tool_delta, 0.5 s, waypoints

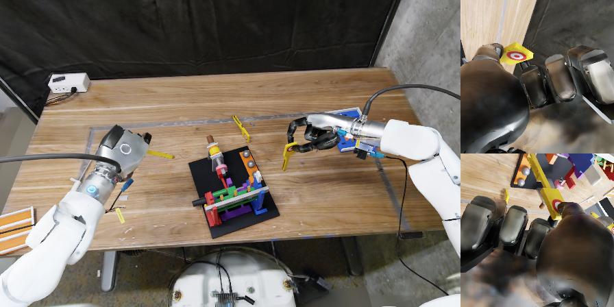R 162 632 447, -69 69 -22, 25 -6 -97, 6, tips -13 -157 234, -14 -170 235, 3 -143 142, 23 -147 143, 40 -148 124. L -232 604 413, -26 76 60, 27 -54 80, 30, tips -44 147 232, -44 187 232, -19 151 138, 1 153 133, 18 163 120. Camera 875, 0 83 55, 100 0 0

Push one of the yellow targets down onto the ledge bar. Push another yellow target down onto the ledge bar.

R488502516500499500494t500500500i500500500m500500500r500500500 L451516461492509528470t500499500i500500500m500500500
